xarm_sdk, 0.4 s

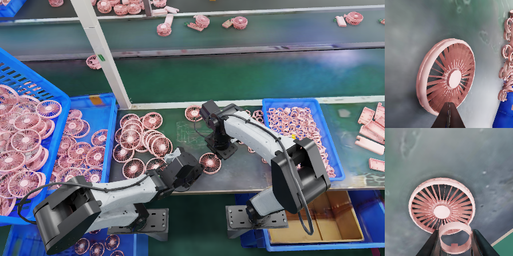R 210 -89 86, -1 1 -100, -78 -62 0, 26. L 177 -21 45, 48 -56 -67, 37 -57 74, 0. Camera -119 3 825, 52 0 -86, -3 -100 -2
right.set_servo_cartesian([210.2, -89.3, 86.1, 179.9, 0.8, -51.4])
right.set_gripper_position(225)
left.set_servo_cartesian([177.5, -21.4, 45.4, 132.4, -3.9, 37.4])
left.set_gripper_position(0)

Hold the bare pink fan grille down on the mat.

right.set_servo_cartesian([212.3, -64.0, 68.9, 179.9, 0.4, -54.0])
right.set_gripper_position(176)
left.set_servo_cartesian([180.6, -27.9, 49.8, 126.2, -1.3, 40.6])
